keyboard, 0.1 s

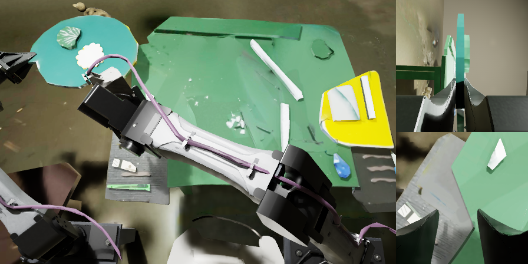R -167 638 229, -32 80 51, 82 -4 57, 49. L -489 672 448, 62 3 78, 0 -100 4, 9. Camera 714, -2 95 31, 100 3 0

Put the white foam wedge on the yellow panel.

R> d1 f3 w9 e4 z3 L> x9
